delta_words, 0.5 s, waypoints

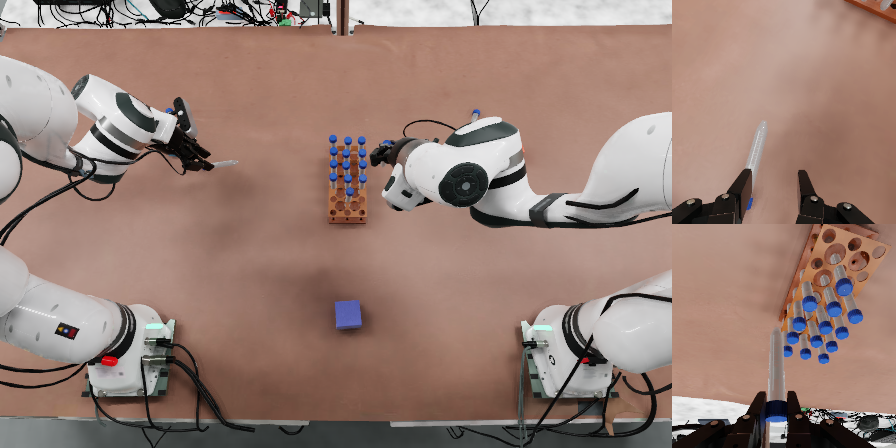R 110 793 477, -22 75 62, -95 -3 -30, 20. L -361 965 542, 45 89 3, 37 -15 -92, 41. Camera 1045, -1 94 35, 100 1 0

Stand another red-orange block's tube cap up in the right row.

R left 35 down 24 near 30 tipaway 2 ccw 8 tipleft 1 close 20 L left 27 down 12 away 13 tipaway 5 cw 8 tipleft 4 open 1
